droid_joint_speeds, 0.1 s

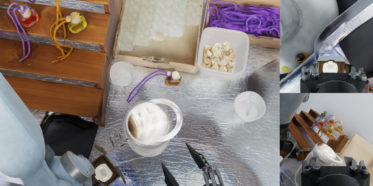R joints -113 40 9 132 -26 9 15, 231 -39 197, 73 66 -21, 64 -54 54, 68. L joints -37 -65 127 -138 62 11 50, 170 122 44, 15 -13 -98, 63 78 0, 68. Camera 128 14 1008, 26 5 -96, 20 -98 0

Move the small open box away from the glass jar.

[0.00, 0.00, 0.00, 0.00, 0.00, 0.00, 0.00, 0.35, 0.03, -0.02, -0.01, 0.04, -0.01, 0.00, 0.00, 0.37]
